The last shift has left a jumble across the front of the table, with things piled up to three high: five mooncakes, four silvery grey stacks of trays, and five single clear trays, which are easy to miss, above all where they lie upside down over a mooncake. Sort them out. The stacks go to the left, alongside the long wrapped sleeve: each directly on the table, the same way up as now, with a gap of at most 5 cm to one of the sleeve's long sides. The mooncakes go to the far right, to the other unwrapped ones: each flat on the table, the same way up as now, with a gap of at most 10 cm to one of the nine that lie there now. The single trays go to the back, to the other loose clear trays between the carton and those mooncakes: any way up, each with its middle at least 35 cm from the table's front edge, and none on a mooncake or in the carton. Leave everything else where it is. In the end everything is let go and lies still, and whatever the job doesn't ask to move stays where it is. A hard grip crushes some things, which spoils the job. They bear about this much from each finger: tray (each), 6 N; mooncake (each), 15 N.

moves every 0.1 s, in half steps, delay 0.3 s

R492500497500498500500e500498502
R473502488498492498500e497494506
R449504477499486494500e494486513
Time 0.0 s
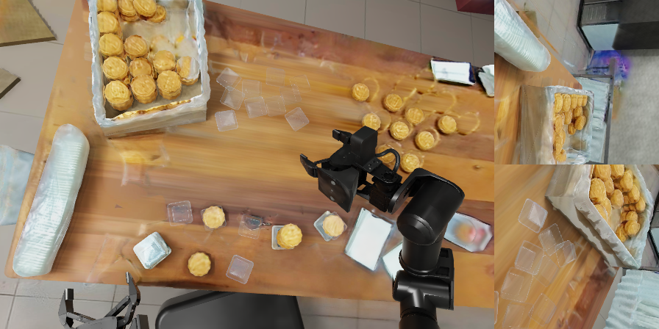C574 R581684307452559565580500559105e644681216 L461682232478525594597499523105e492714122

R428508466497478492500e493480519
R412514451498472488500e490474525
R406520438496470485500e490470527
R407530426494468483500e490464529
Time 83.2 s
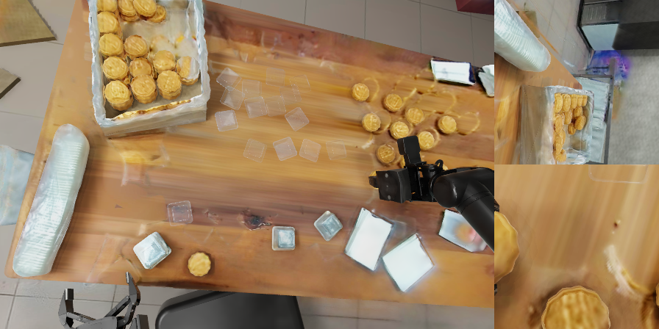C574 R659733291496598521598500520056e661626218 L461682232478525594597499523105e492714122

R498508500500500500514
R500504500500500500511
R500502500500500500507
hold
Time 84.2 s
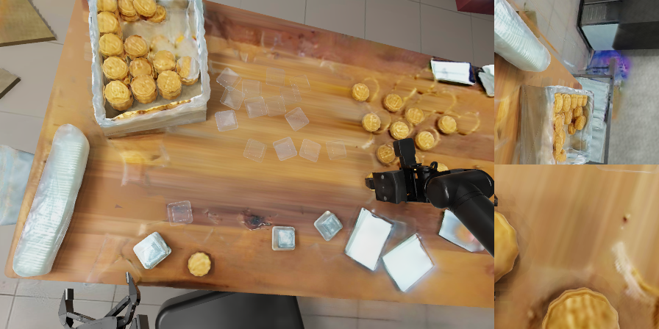C574 R659737291496598520598499520066e660628219 L461682232478525594597499523105e492714122

R499414496504500503512
R497414495504500503512
R498446502504500503509
R497480506
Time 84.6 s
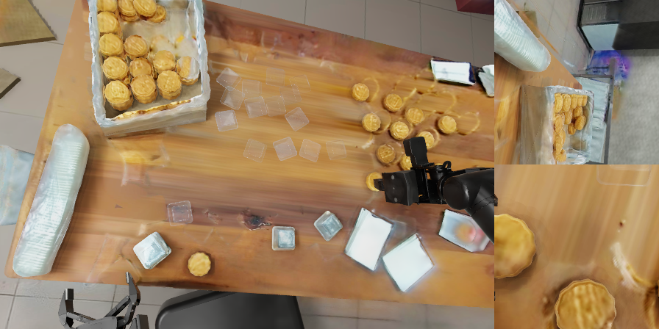C574 R660725288497598519598499520068e664624214 L461682232478525594597499523105e492714122

hold
hold
hold
hold
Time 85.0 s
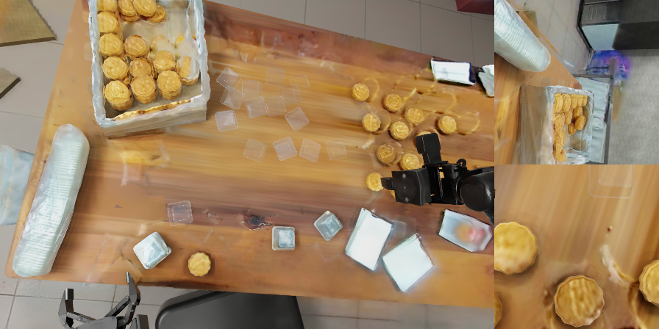C574 R660716288496598521598500520078e667621210 L461682232478525594597499523105e492714122

R492500499500498500500e498496502
R474500498500492498500e496490501
R450500495503484494500e493484503
R425500487505478493500e492476501
R409502473505472493500e488468498
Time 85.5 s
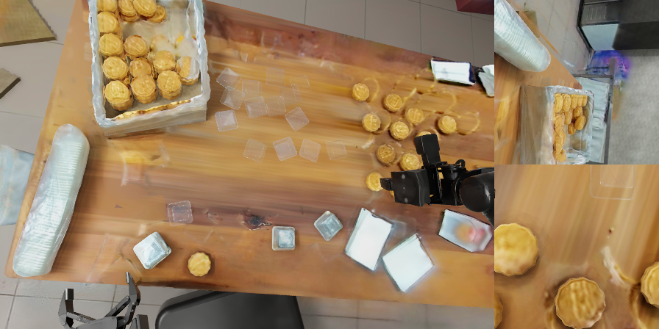C574 R659717288496598521598500521078e667621210 L461682232478525594597499523105e492714122

R399502457503470490500e486464498
R397504441503470490500e486462496
R397506427503472492500e487458492
R408506410503474494500e485458490
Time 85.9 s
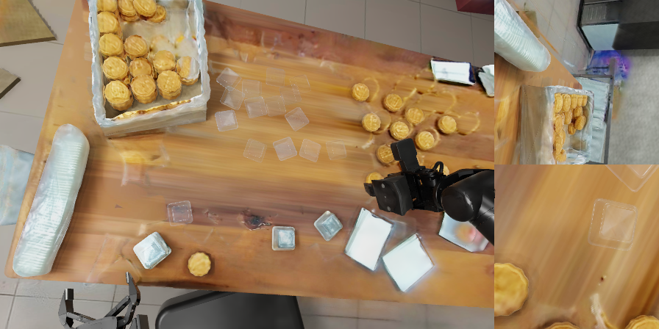C574 R644717285498597524593493536078e665616210 L461682232478525594597499523105e492714122

R419504402501476494500e488458486
R436502398499480494500e488462486
R447500404499484496500e488466486
R462500414499488496500e490470486
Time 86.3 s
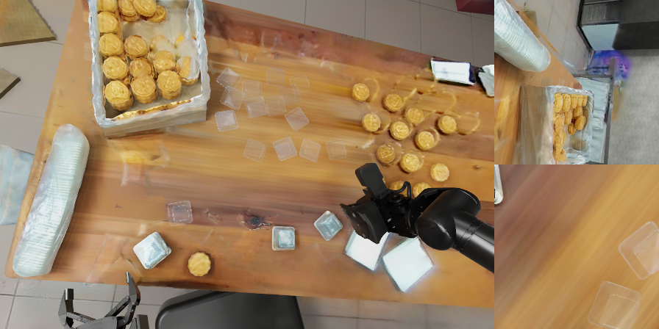C574 R624718270498596527584487553078e662608208 L461682232478525594597499523105e492714122

R475498432499492496500e493478489
R488498458e495486493
R496498483e499494496
hold
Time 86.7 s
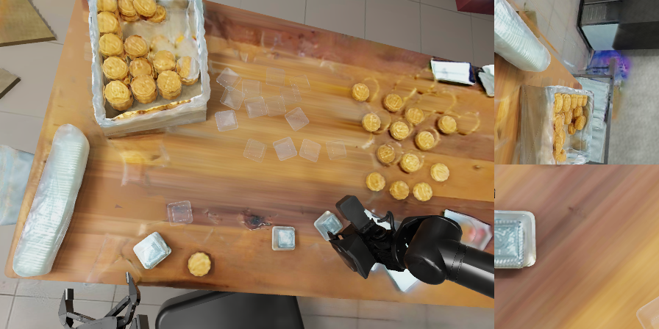C574 R614719252499596526578485561078e660602206 L461682232478525594597499523105e492714122

hold
hold
hold
R505522511493498507500
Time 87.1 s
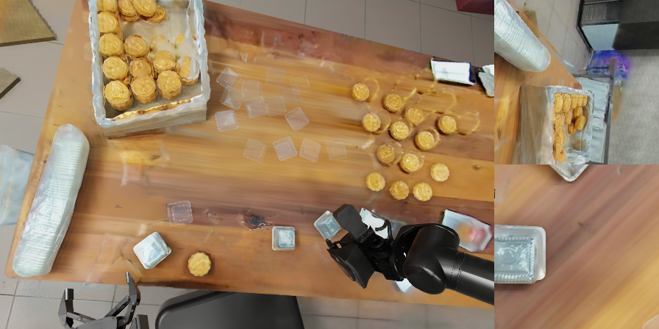C574 R613718249499597526577484562078e660601205 L461682232478525594597499523105e492714122

R511542520488498514500
R517560525486500516500
R513568520486500514500
R506566515493500507500
R501562510
R495552503498500502495
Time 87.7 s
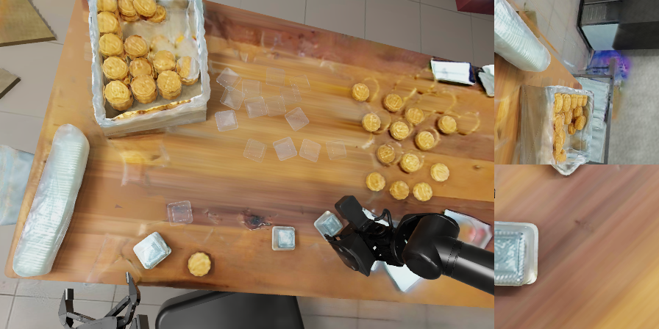C574 R614726253489598518577497564078e662607208 L461682232478525594597499523105e492714122

R498542502498502500495
R498524500498502500495
R498510498498500500495
R500504498500500500495
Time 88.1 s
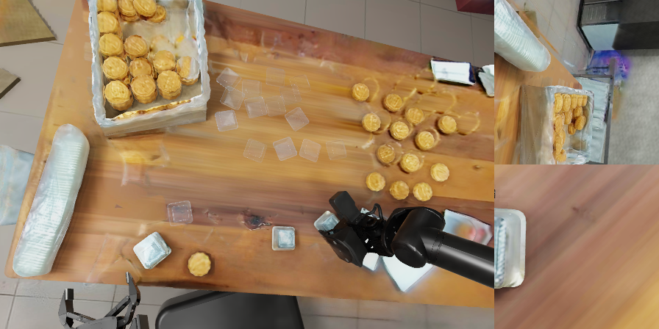C574 R614737255487598517577499564076e662615213 L461682232478525594597499523105e492714122

R500502500500500500495
R500502498500500500495
R500500498500500500495
R500500500500500500495
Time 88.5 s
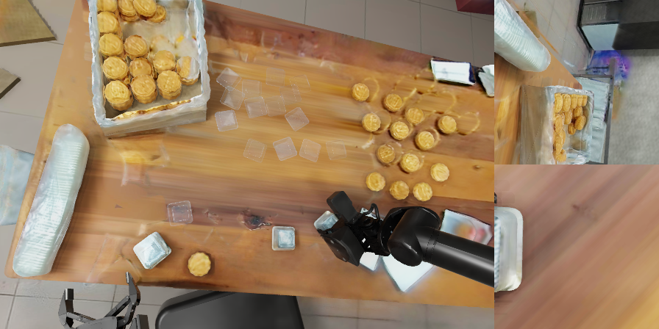C574 R614739255487598516577500564069e661617214 L461682232478525594597499523105e492714122

R500500500500500500495
R500500500500500500495
R500500500500500500495
R500500500500500500495
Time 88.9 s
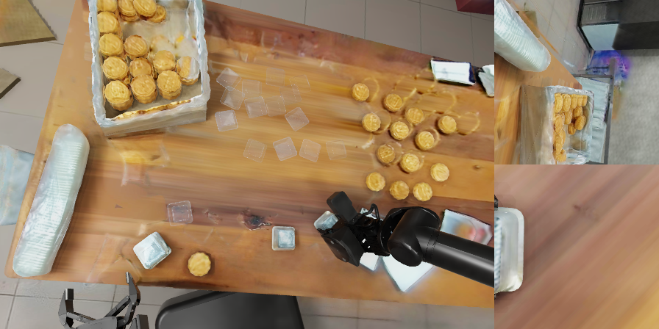C574 R614739255487598516577500564063e661617214 L461682232478525594597499523105e492714122

R500500500500500500495
R500500500500500500495
R500480500500500500508
R500460500
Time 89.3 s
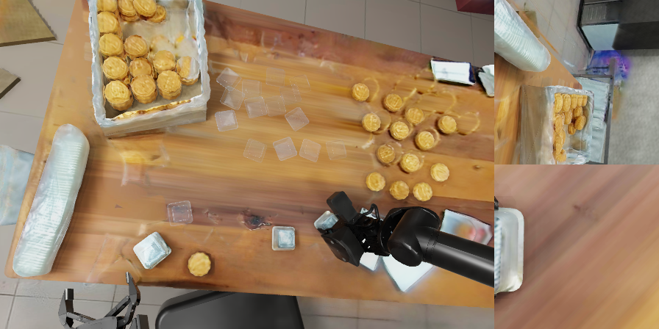C574 R614739255487598516577500564061e661617214 L461682232478525594597499523105e492714122

R489438505
R481426505
R469426506
R461430505
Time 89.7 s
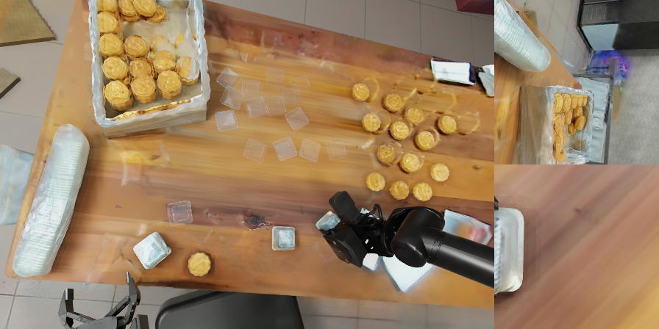C574 R614734254487598516577500563061e662614213 L461682232478525594597499523105e492714122

R475458507
R489482507
hold
hold
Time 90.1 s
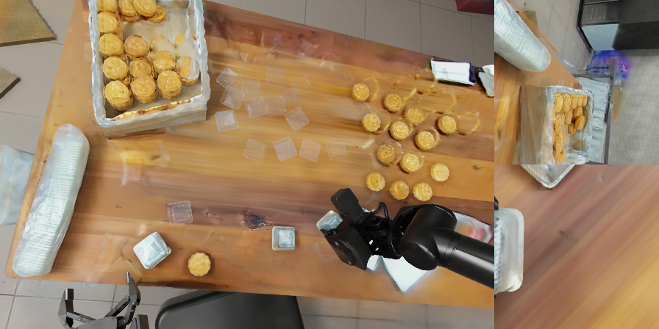C574 R608721255487598516577500564061e660606210 L461682232478525594597499523105e492714122

R499496508500498498500e493494503
R494488527505494495500e472482514
R477480551508488489500e443470530
R448476565510480487500e412466548
R406480565508472487500e386472561
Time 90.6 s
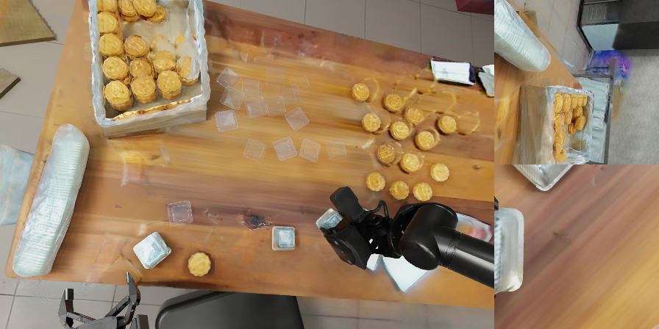C574 R608720256488598517576499565061e657604211 L461682232478525594597499523105e492714122

R362496549505464491500e363488567
R316516518501458496500e351508566
R291538476494456501500e348528559
R284550439487458506500e356544548
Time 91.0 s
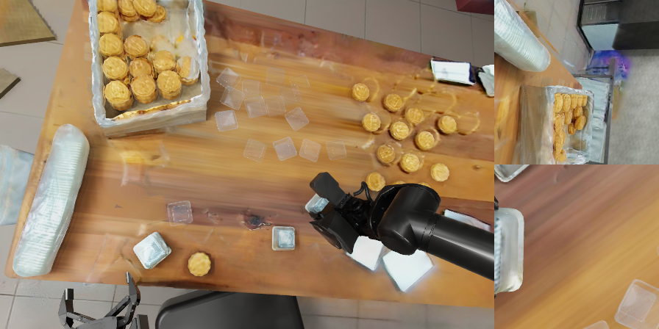C574 R594715269493597522565488575061e639599220 L461682232478525594597499523105e492714122

R302554415484464510500e374550533
R343546413484472510500e404546521
R404530436489482507500e442532510
R460514470495492503500e477516505
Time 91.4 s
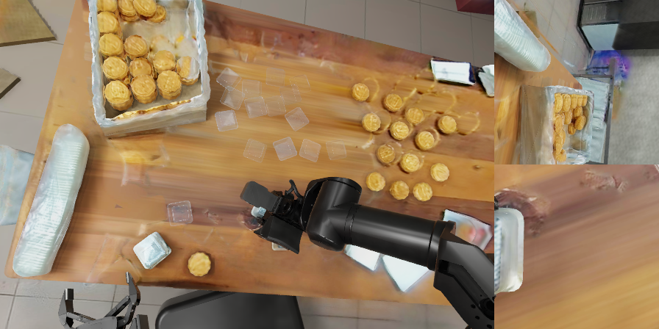C574 R554721264485598515542493591061e612603230 L461682232478525594597499523105e492714122

R491506493
hold
hold
hold
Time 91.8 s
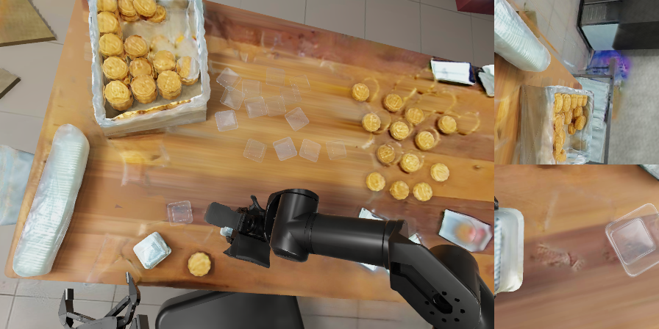C574 R538726254480598507531500595061e600609233 L461682232478525594597499523105e492714122

R486518500
R474536500
R476546497
R485546494e490548515
R492538497e502546514
R495532495
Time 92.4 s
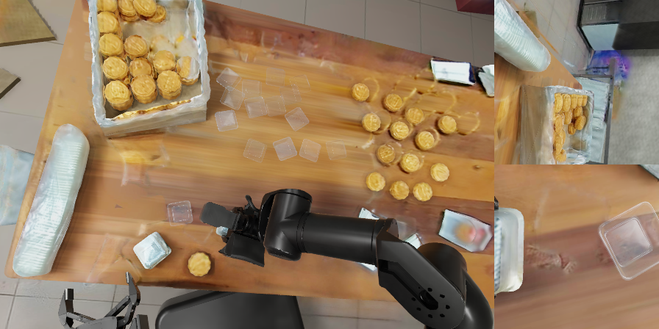C574 R534730254480598507531499595061e598612233 L461682232478525594597499523105e492714122

R498522498
R500516498
R500510500500500500514
R500504500500500500509e505512505
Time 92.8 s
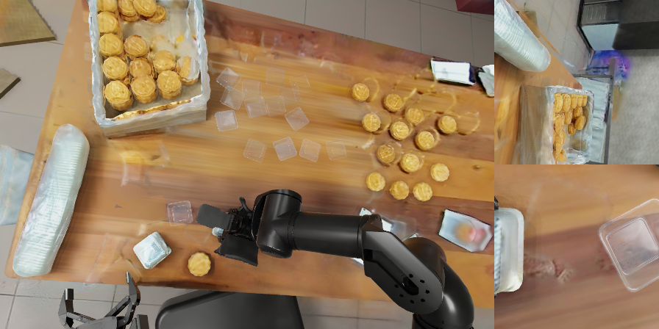C574 R533737254480598507531500595061e597619236 L461682232478525594597499523105e492714122

R502502500500500500505e508510503
hold
hold
hold
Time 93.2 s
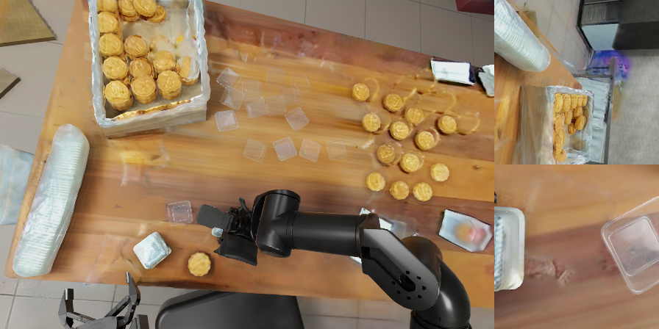C574 R533738254480598507531500595071e597621236 L461682232478525594597499523105e492714122

R502480498
R507458497
R506432501
R508418501
R506412501502500500508
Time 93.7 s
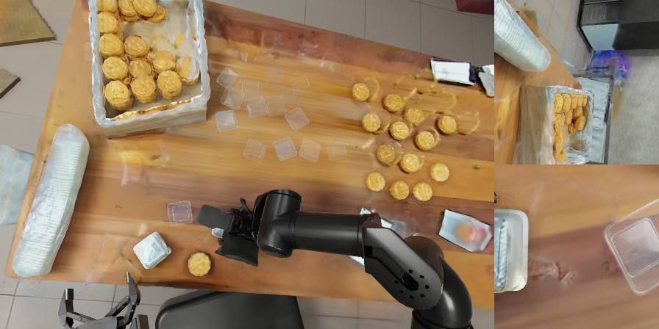C574 R534737253480598506531500595070e598620236 L461682232478525594597499523105e492714122

R506412499500500500508e534456485
R502446502502500502506e523478493
R497480504
hold
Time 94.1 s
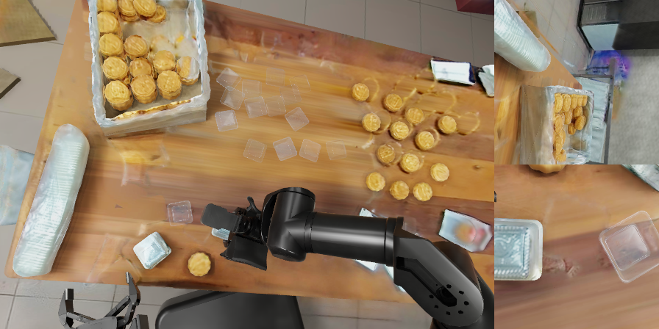C574 R536722252481598506532500595074e603611234 L461682232478525594597499523105e492714122

hold
hold
hold
hold
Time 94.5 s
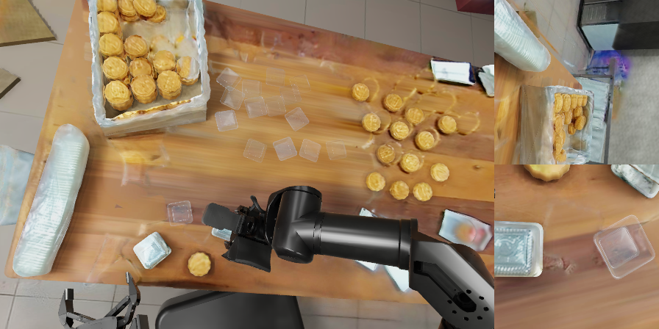C574 R536718252480598507532500595078e605609233 L461682232478525594597499523105e492714122

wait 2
R480508467500486502500e493512505
R436520394499458508500e484538514
R401522332500438516500e477564521
R411510346497448518500e479560519
R454502415496474512500e489532508
R487500476497494504500
R499502496
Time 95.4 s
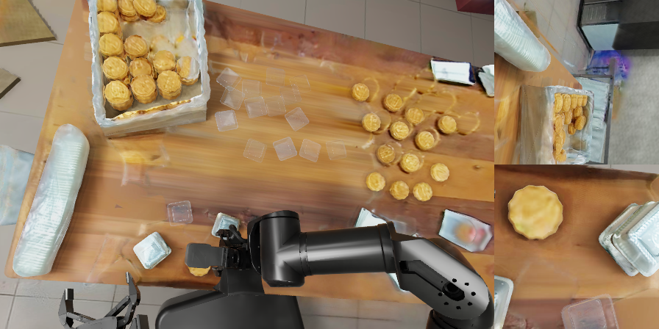C574 R524720233472596503504499600078e603615235 L461682232478525594597499523105e492714122

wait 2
R488530500
R478558501
R484554498
R486554496
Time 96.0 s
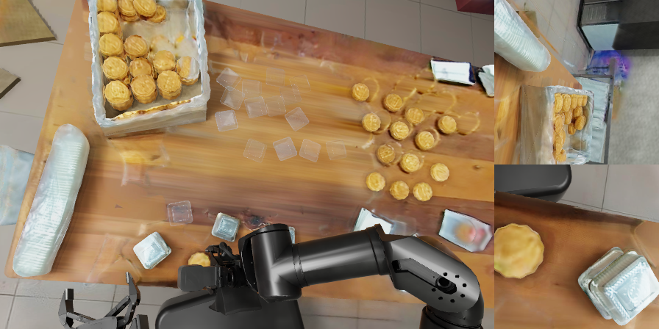C574 R519720227469595500497500600078e602619236 L461682232478525594597499523105e492714122

R480560499
R484560496498500498495
R488550496498500498495
R492526499500500500491e495534503
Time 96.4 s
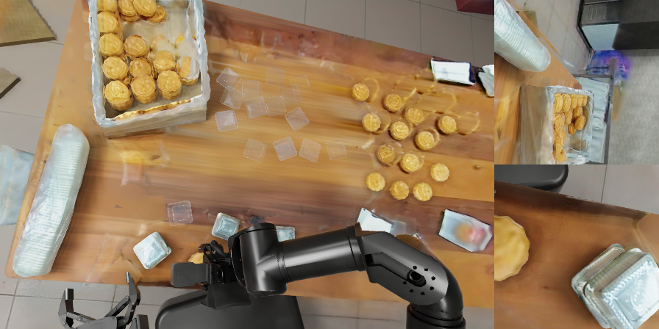C574 R515731228468595500497500600078e597625237 L461682232478525594597499523105e492714122

R498512498500500500491e506522503
R499502496498500502491
R498500500500500500491
R500500500500500500491
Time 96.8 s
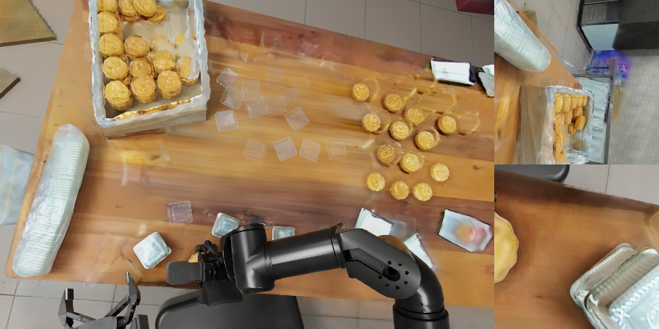C574 R513738227469595499497500600070e593632237 L461682232478525594597499523105e492714122

R500500500500500500491
R500500500500500500491
R500500500500500500491
R500500500500500500491
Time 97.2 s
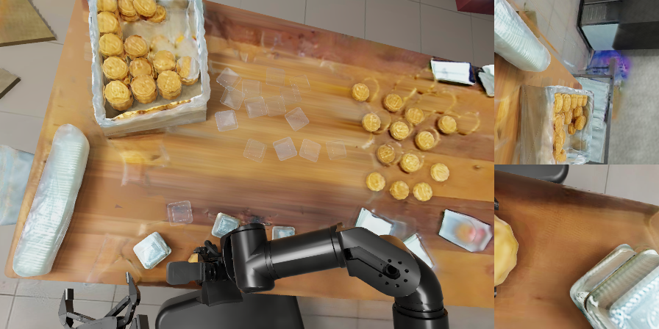C574 R513738227469595499497500600058e593633237 L461682232478525594597499523105e492714122

R500500500500500500495
R500500500500500500495
R500480500500500500495
R500460500500500500506
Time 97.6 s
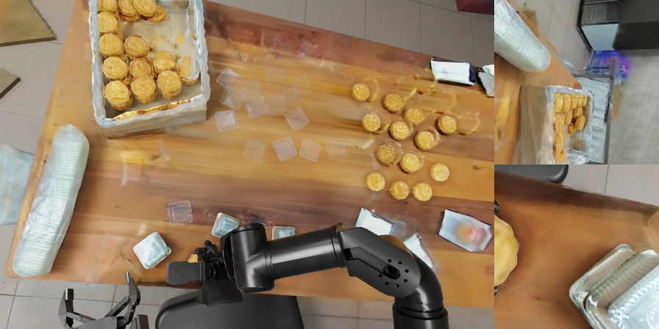C574 R513738227469595499497500600056e593632237 L461682232478525594597499523105e492714122

R505436507
R510424514
R519424521
R525426524
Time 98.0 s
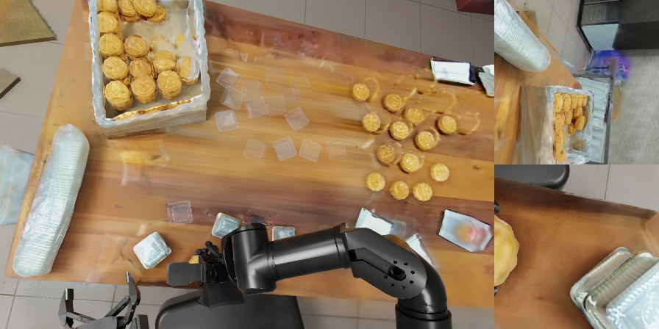C574 R514734227470595498497501600056e595630237 L461682232478525594597499523105e492714122

R516454516e533480499
R503480508e514496500
R498496500
hold
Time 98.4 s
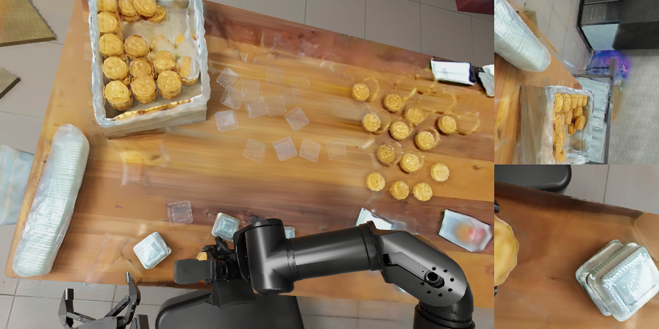C574 R518721230470595499497500600056e601622237 L461682232478525594597499523105e492714122

hold
R509500521500506500500e510498501
R537506580500520500500e532496501
R582510659500538498500e563494501
R642512726505556497500e589492497
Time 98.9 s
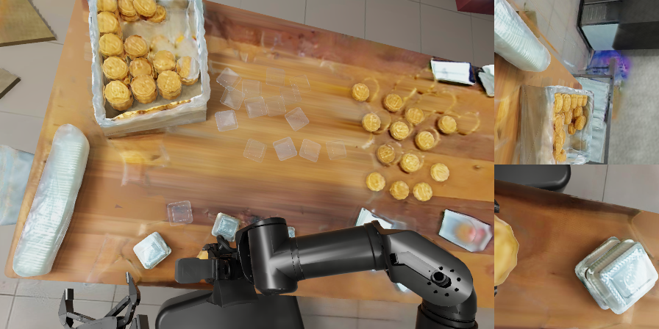C574 R519720231469595499498500600056e604621237 L461682232478525594597499523105e492714122

R704508755505568497500e609494489
R643504660504544499500e570496492
R679500651504548499500e575498484
R752498663502560502500e599504474
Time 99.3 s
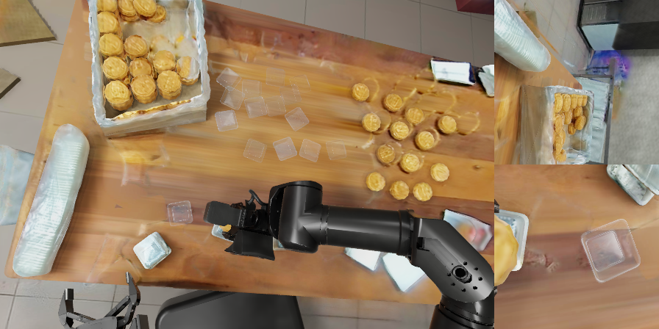C574 R539722263471595507526501597056e616621237 L461682232478525594597499523105e492714122

R711500633505548497500e578504479
R716504587502544498500e570508474
R748500572501548504500e584512465
R710504556502540498500e565512471
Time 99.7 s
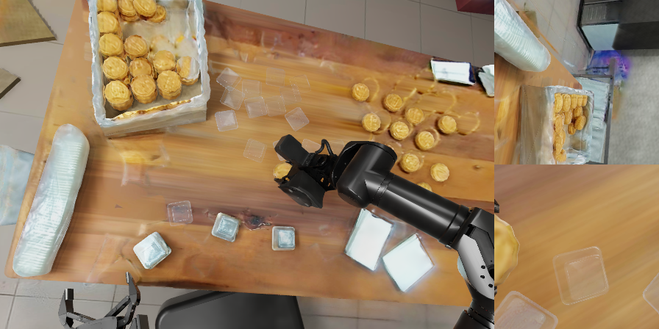C574 R580723295476595518559499581056e633621233 L461682232478525594597499523105e492714122

R675506521500532500500e550512475
R656498510500526502500e546510474
R653504505501526496500e542512476
R561502500500512500500e518506490
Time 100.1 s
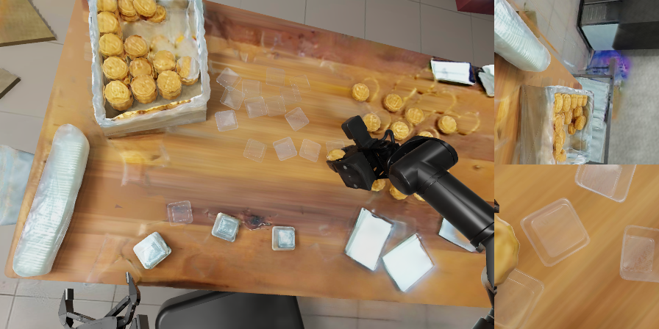C574 R619725306481595524578500563056e647624228 L461682232478525594597499523105e492714122

R507494505
R497494504
R497496504
R497496504
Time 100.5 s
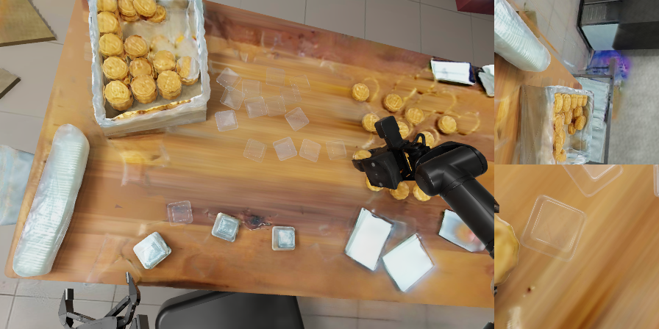C574 R640726306484595526585500552056e652625224 L461682232478525594597499523105e492714122

R497496504
R498496502
R498496502
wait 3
R511518508
R522538513
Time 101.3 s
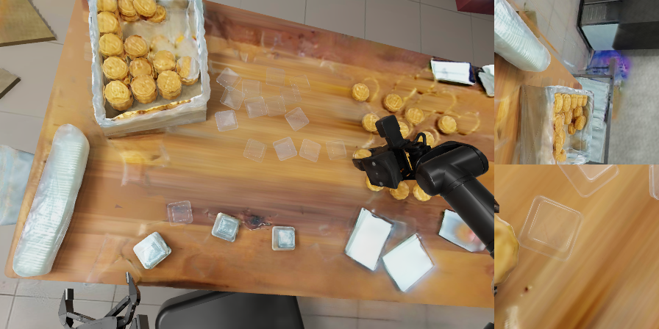C574 R640725307484595526585500552056e652626225 L461682232478525594597499523105e492714122

R525550508
R520550501
R510542499
R506536499
R503526496
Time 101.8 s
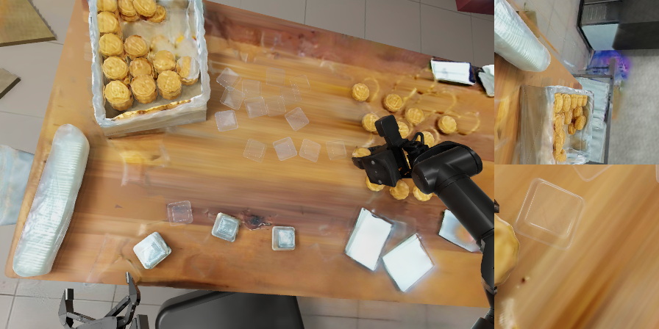C574 R643731309483595527585500552056e650629227 L461682232478525594597499523105e492714122

R503518496
R502510498500500500514
R502506500500500500511
R502502500500500500507
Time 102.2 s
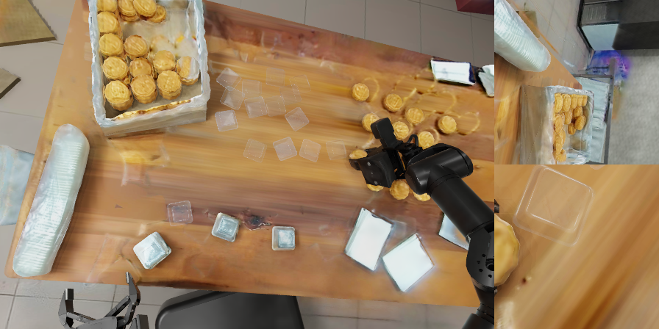C574 R644736309484595526585500552056e649633228 L461682232478525594597499523105e492714122

R502502498
R500504498
R500504498
R505482493
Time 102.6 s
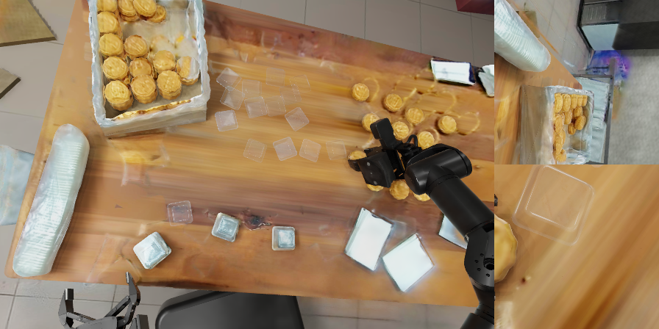C574 R644737310483595527585500552066e649633228 L461682232478525594597499523105e492714122

R505458491
R509432491
R507418491
R507414493502500500511
R505414493502500500511
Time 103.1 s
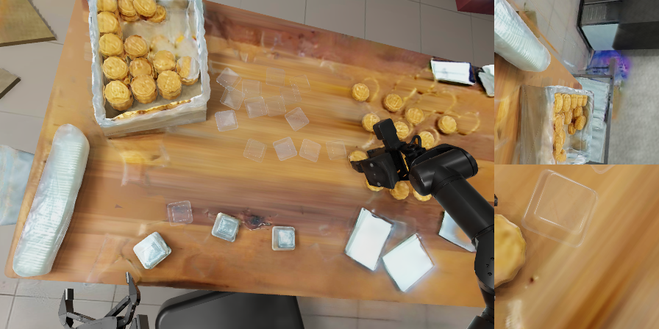C574 R645733308484595526585500552066e651630226 L461682232478525594597499523105e492714122

R503446496502500502508
R500478502
hold
hold
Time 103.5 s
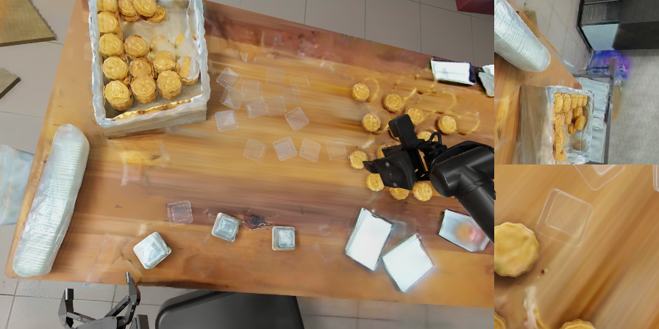C574 R646718305484595526585500553076e656623221 L461682232478525594597499523105e492714122

hold
R490500503502496498500e498500502
R458498512502486498500e488500510
R408498521504472499500e471500522
R353502526506458499500e453504534
R304514515506446499500e440510542
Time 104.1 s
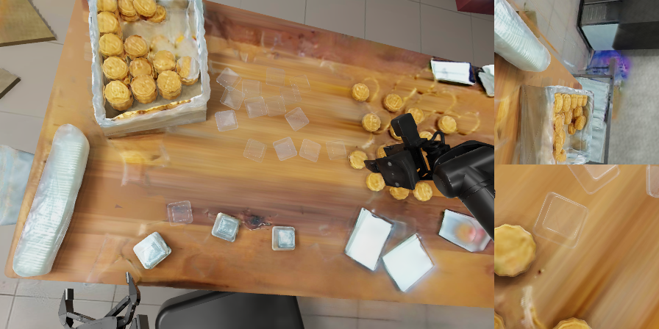C574 R645716306484595526584499554077e656622221 L461682232478525594597499523105e492714122

R264526495506438503500e429520546
R232536464503432508500e421532547
R213540431500430514500e417544545
R207540398499430520500e415556541
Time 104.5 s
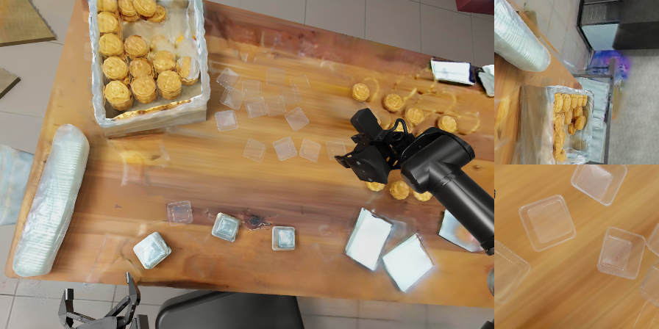C574 R614716311477594525563495577077e647623227 L461682232478525594597499523105e492714122

R218532369496432526500e419562531
R244522353494438529500e424564524
R281508352494448529500e433564515
R323498364494458525500e446558509
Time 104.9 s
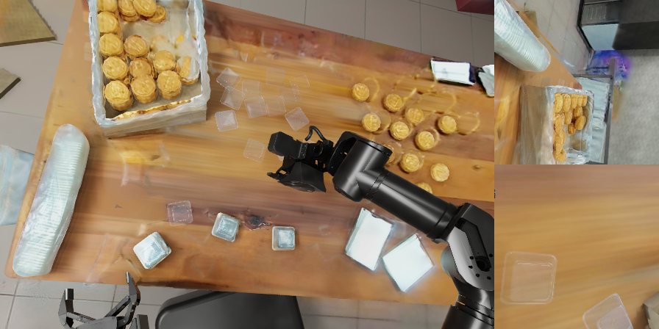C574 R558722297458590512520496598077e631631236 L461682232478525594597499523105e492714122

R372490391495470522500e459546502
R425492431496484514500e478528501
R470498471497494506500e490512501
R493502493
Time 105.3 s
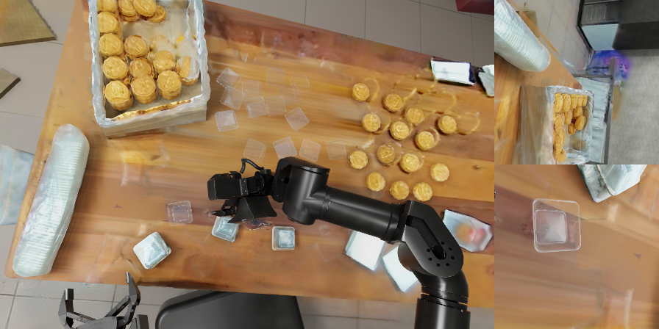C574 R518723271441580492485499599077e619642239 L461682232478525594597499523105e492714122

hold
hold
hold
R480526497
